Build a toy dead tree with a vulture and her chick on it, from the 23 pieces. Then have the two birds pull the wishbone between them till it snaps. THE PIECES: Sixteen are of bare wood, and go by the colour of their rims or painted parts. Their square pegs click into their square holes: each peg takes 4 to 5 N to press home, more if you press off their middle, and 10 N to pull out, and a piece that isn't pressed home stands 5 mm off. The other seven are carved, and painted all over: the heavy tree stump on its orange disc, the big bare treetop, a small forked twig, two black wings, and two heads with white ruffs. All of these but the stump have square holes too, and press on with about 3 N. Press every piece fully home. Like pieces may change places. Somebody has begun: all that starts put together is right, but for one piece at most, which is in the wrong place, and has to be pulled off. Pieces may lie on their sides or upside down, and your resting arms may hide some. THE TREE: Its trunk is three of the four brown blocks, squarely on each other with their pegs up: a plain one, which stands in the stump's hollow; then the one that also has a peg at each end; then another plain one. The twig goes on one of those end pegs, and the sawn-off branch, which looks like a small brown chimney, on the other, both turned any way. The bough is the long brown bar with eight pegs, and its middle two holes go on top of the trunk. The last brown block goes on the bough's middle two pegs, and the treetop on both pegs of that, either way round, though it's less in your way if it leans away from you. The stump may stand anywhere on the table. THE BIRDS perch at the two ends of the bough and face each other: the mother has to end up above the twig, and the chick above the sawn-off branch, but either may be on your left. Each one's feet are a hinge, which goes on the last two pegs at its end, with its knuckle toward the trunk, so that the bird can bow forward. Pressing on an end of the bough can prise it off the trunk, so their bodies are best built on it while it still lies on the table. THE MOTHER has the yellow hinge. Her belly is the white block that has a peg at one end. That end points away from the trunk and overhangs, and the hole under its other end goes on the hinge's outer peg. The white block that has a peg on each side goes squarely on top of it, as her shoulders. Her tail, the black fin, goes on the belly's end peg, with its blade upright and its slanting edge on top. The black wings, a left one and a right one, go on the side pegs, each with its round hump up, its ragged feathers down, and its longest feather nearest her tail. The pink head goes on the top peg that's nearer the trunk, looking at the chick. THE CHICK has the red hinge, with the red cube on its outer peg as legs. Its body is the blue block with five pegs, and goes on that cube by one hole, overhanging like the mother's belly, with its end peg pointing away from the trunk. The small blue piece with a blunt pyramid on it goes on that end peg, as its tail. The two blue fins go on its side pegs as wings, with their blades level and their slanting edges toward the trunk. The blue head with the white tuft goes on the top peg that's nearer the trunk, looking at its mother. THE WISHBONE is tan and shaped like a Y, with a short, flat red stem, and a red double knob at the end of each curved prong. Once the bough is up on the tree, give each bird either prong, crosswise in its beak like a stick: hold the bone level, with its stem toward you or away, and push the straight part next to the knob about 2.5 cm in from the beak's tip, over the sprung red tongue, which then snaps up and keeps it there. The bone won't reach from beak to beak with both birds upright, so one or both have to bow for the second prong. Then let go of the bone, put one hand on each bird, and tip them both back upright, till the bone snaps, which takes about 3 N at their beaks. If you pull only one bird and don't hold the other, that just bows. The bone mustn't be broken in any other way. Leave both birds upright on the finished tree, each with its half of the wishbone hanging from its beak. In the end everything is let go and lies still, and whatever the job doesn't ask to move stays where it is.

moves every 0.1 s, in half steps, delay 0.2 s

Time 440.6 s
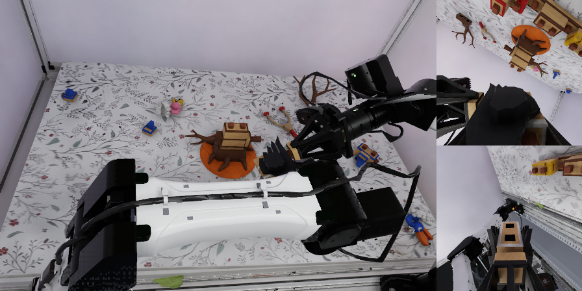C551 R549612342416546469553582477030 L541617332498554584416545469064

R483516489499498498490 L514488497504502492490
R480522486497498497490 L524474502509502484490
R480528482495496493490 L536458506514500474490
R479532478498490488490 L545446507517500464490
R478534476501486485490 L554434508521500458490
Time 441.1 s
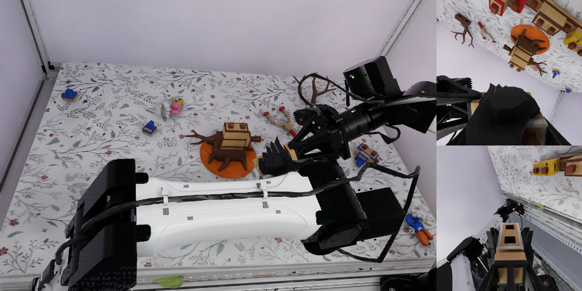C551 R547613342416545470553582477030 L540617332498554584416544469064

R485532476502494487490 L554434508520500456490
R488534473501502491490 L555434510520500456490
R492536473492504496490 L558434508520502456490
R492536477483504500490 L558434508520502456490
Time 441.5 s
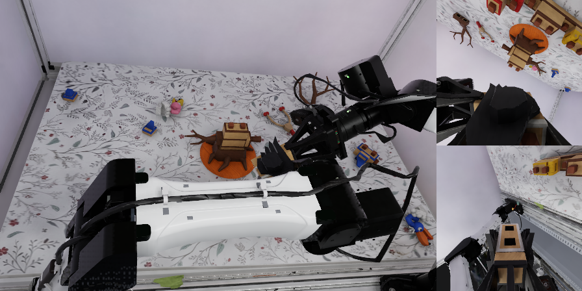C551 R546613342417546469554581478030 L540617332497554584415543469064

R489534483483492494490 L555434512522500456490
R487532488485484488490 L556434514521498454490
R488530485491486486490 L558434513523498451490
R492530477497492486490 L560432512523498451490
